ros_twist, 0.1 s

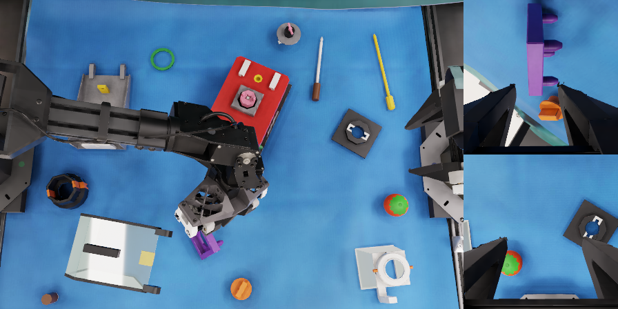R -10 -266 225, 0 49 -87, 100 0 0, 59. L -115 25 91, -43 23 -87, 46 -77 -44, 32. Camera -153 3 790, 22 -1 -97, 1 -100 1

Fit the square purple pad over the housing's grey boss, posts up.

right_twist: {linear: {x: 0.000, y: 0.000, z: 0.000}, angular: {x: 0.00, y: 0.00, z: 0.00}}
right_gripper: {position: 0.060}
left_twist: {linear: {x: -0.021, y: 0.015, z: -0.042}, angular: {x: 0.00, y: 0.00, z: 0.00}}
left_gripper: {position: 0.031}
